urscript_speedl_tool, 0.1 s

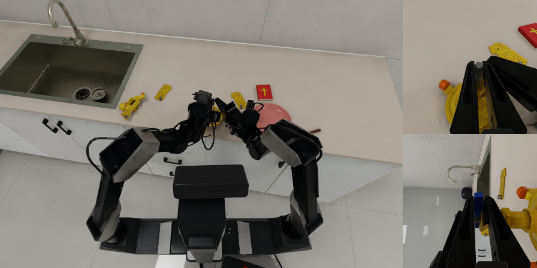R 48 689 544, -53 0 85, 5 100 3, 8. L 19 670 533, 33 22 92, 94 1 -34, 10. Camera 798, -2 87 50, 100 2 0

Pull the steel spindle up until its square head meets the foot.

speedl(in_tool([0.016, 0.005, 0.003, 0.00, 0.00, 0.00]), a=5) # right
rq_move(255) # right
speedl(in_tool([-0.008, -0.010, -0.009, 0.00, 0.00, 0.00]), a=5) # left
rq_move(255) # left
